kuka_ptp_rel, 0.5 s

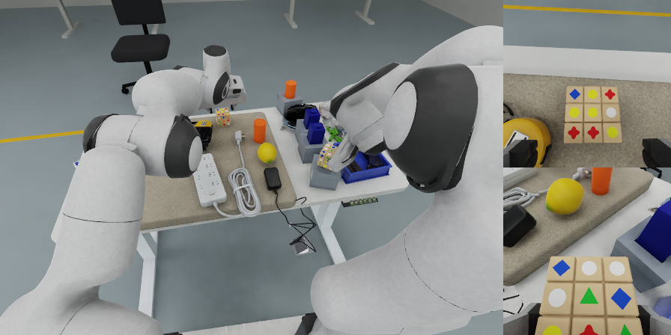R joints -7 -6 -11 -146 47 143 -60, 462 -347 139, 32 38 -87, 77 -64 0, 57. L joints -20 49 3 -66 5 132 18, 785 10 137, 31 0 -95, 10 -99 3, 77. Camera -119 -2 728, 69 -8 -72, -12 -99 0

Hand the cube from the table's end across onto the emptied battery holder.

R: PTP_REL {A1 0.03, A2 1.76, A3 0.18, A4 -0.01, A5 2.28, A6 1.03, A7 -2.37}
R: GRIP(50.5)
L: PTP_REL {A1 0.00, A2 0.08, A3 0.08, A4 0.19, A5 -0.07, A6 -0.24, A7 0.01}
L: GRIP(78.0)
